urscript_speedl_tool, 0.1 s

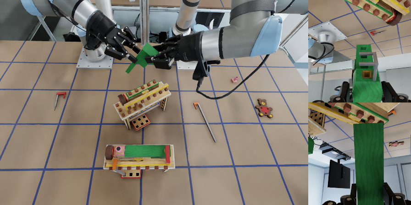R -47 367 402, 79 50 -35, 39 1 92, 40. L 7 337 379, -79 50 35, -40 0 -92, 54. Camera 809, 4 87 50, 100 -4 0

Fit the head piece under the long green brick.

speedl(in_tool([0.000, 0.000, 0.000, 0.00, 0.00, 0.00]), a=5) # right
rq_move(254) # right
speedl(in_tool([0.018, -0.002, -0.059, 0.00, 0.05, 0.11]), a=5) # left
rq_move(100) # left
